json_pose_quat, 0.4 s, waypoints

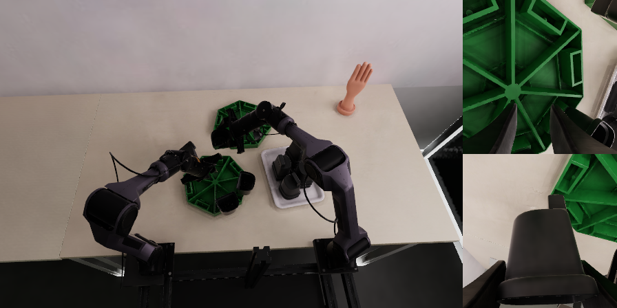R 384 77 163, 3 72 -70, -93 -23 -28, 59. L 275 117 105, 26 -37 -89, 38 -81 44, 31. Camera -178 41 1010, 50 0 -86, -1 -100 -1
{"right": {"position": [0.384, 0.077, 0.163], "rotation": [0.328, -0.756, 0.526, 0.210], "gripper": 0.059}, "left": {"position": [0.275, 0.117, 0.105], "rotation": [0.213, 0.948, 0.221, 0.086], "gripper": 0.031}}

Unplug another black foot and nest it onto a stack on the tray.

{"right": {"position": [0.370, 0.053, 0.173], "rotation": [0.368, -0.838, 0.370, 0.157], "gripper": 0.046}, "left": {"position": [0.289, 0.146, 0.184], "rotation": [0.228, 0.919, 0.320, 0.035], "gripper": 0.062}}
